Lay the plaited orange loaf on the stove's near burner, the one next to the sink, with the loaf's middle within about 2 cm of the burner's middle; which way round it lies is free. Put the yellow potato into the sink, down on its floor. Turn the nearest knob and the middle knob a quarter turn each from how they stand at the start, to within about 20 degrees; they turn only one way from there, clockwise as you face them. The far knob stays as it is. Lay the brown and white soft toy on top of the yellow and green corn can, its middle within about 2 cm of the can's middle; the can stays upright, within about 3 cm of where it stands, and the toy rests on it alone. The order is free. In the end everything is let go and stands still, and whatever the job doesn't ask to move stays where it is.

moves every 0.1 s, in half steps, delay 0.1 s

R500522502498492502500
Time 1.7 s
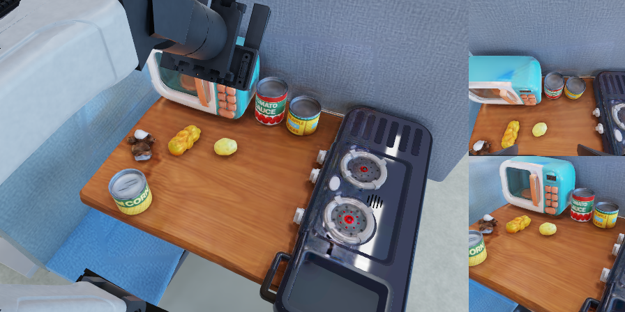C552 R495585351532564570591499460074

R502544504496484504500
R500596506488468505500
R498650502478456507500
R492684503469446508500
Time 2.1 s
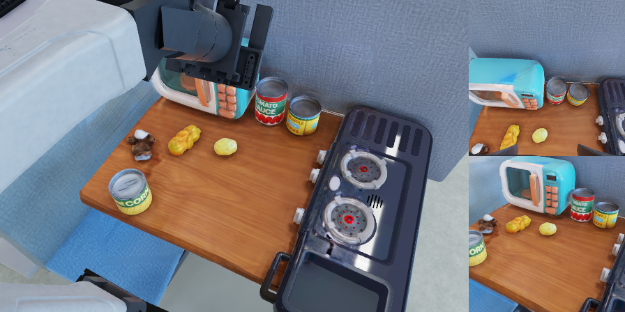C552 R497591354525562574595498469074

R490696503467440508500
R486676501472442506500
R486652497478446505500
R486614493484456505500
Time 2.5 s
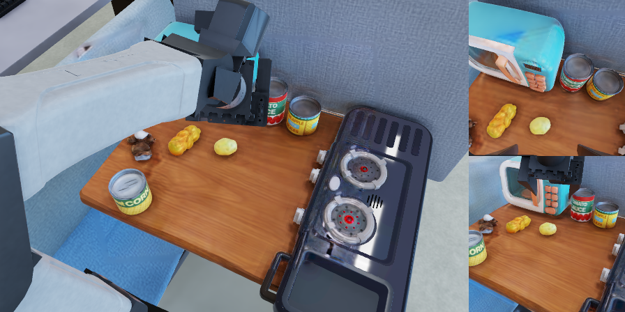C552 R497617356505572569600498494074

R489588491486466503500
R489560487490478503500
R489544487492488503500
R491538485494494504500
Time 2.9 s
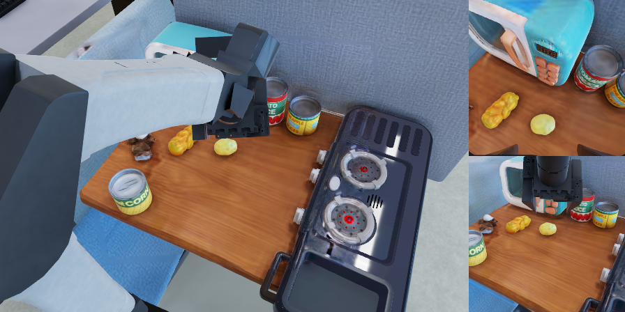C552 R496623357497574567600498507074

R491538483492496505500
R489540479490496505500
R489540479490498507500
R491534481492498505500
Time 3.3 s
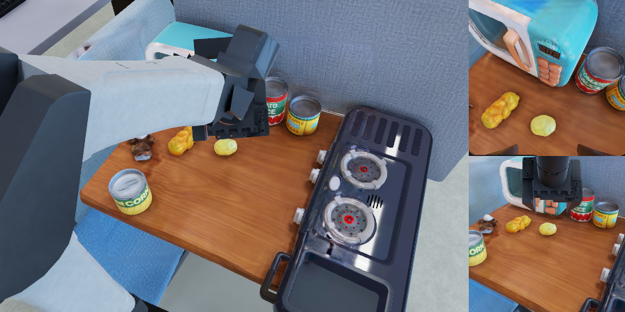C552 R496625356495575566600498509074

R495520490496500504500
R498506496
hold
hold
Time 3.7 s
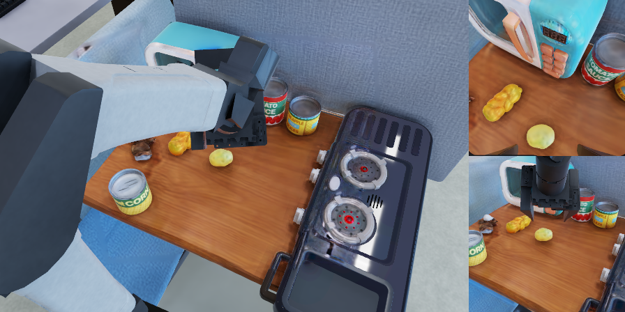C552 R495628355494576565600500509074

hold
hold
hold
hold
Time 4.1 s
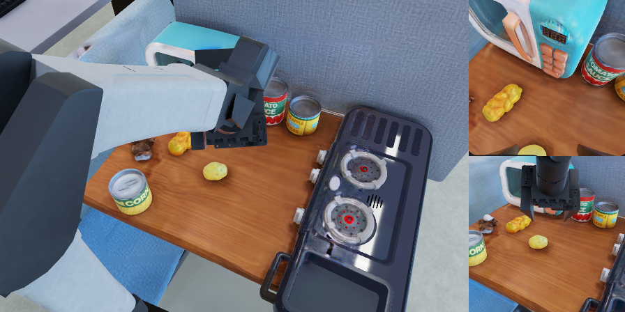C552 R495628355494576565600500509074

hold
R497486490500498500500
R493470478500496500500
R480476439500492500500
R471476412506488494500
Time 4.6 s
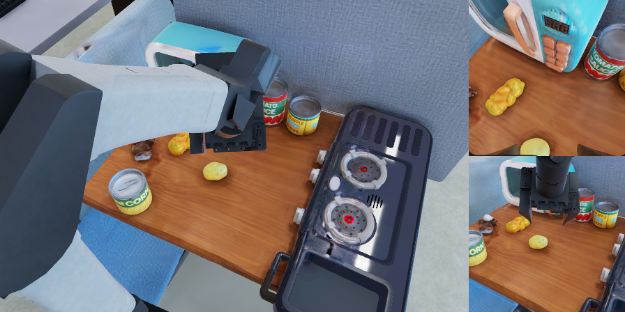C552 R494628350492578562600503509074

R473518450508490495500
R480562507506490494500
R484578535502494498500
R478580527494496504500
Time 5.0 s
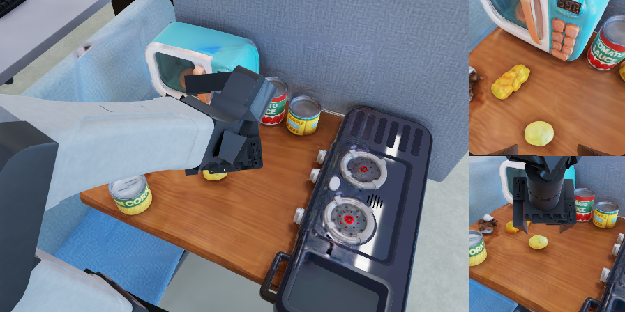C552 R492635347492574566599498514074

R483556519494500504500
R491536517
R495518510
R496510504
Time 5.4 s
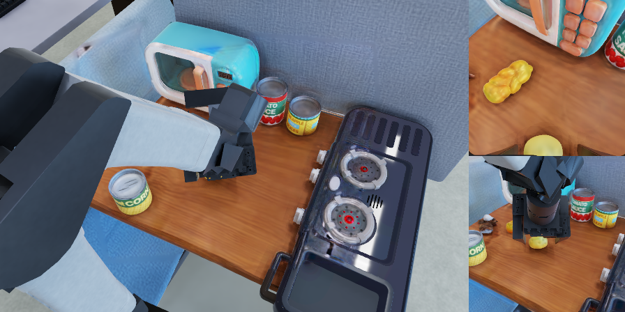C552 R490642350490575565599500515074

R496504502
R496502502
R496502502
R496502502
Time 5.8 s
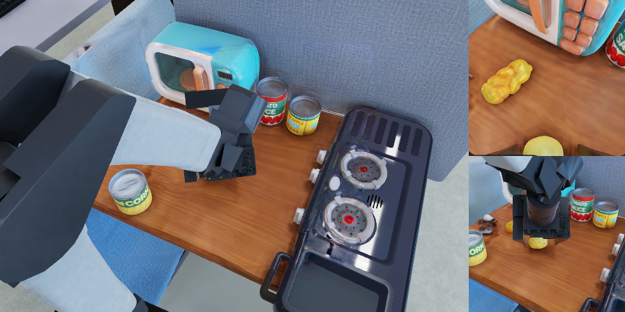C552 R490643350490575565599500514074

hold
hold
hold
hold
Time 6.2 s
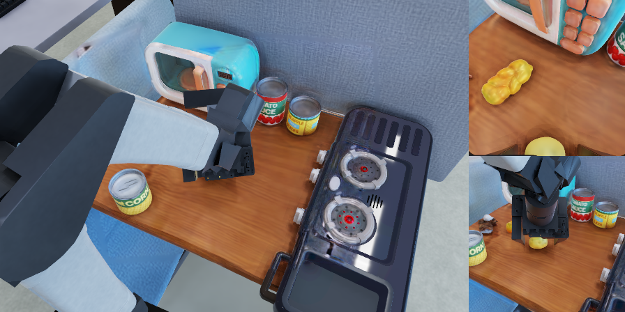C552 R490643350491576564599500513074

hold
R500500500500500500495
R500498500500500500495
R500500500500500500489
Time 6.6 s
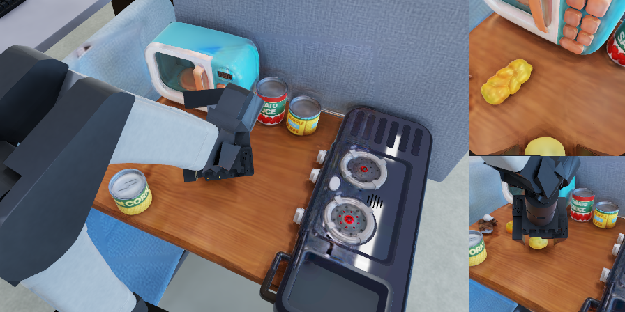C552 R490643350491576564599500513067

R500498502500500500489
R500500500500500500489
R500498502500500500489
R500498500500500500489
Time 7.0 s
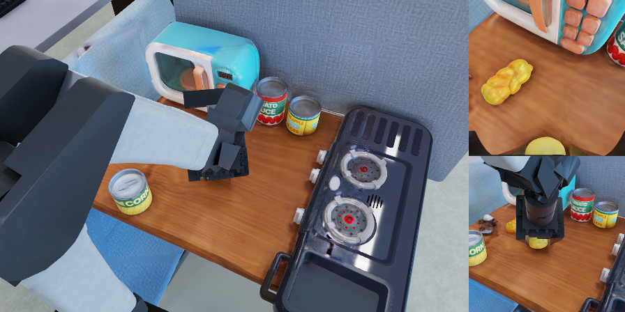C552 R490643350491576564599500513045

R500498500500500500489
R500498500500500500495
R500498500500500500489
R500500500500500500489
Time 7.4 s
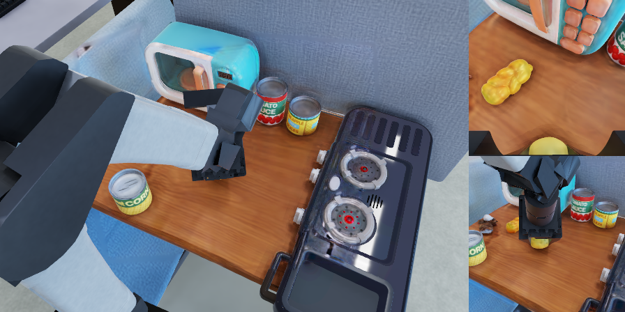C552 R490643350491576564599500513042

R500500500500500500495
R500498500500500500489
R500498500500500500495
R500498502500500500495
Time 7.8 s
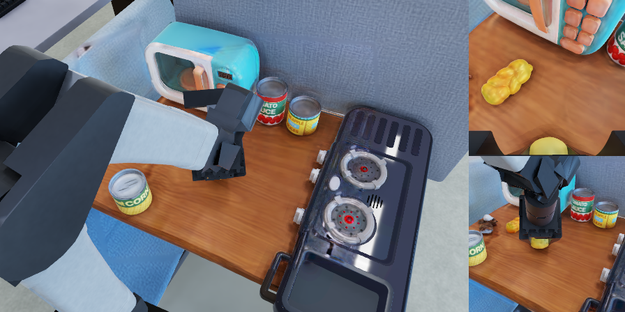C552 R490643350491576564599500513041

R502472502500500500495
R502444502500500500505
R523402483504506496500
R552362475513512491500
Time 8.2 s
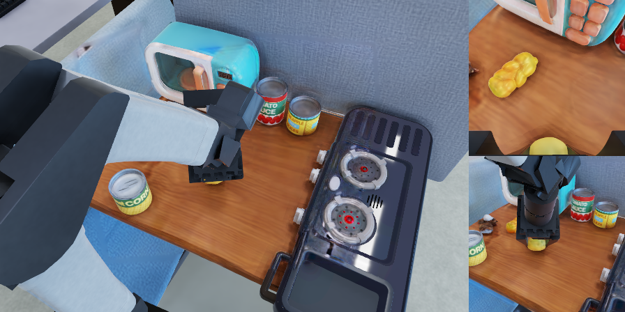C552 R487640345487581558599507513041

R590380443519522487500
R616418415519530485500
R615462385511530491500
R608478376508528493500
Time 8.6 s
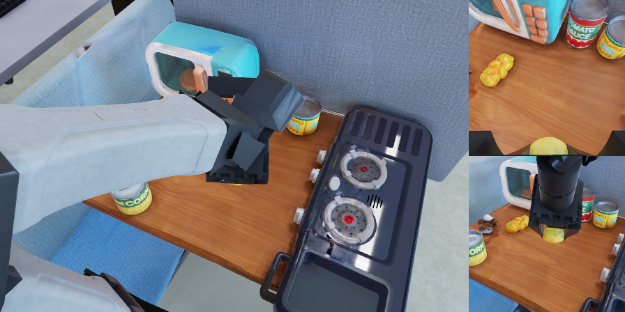C552 R506627327504579561599504488041

R606478376509524491500
R608474378511524487500
R616470383509522485500
R620472381509522485500
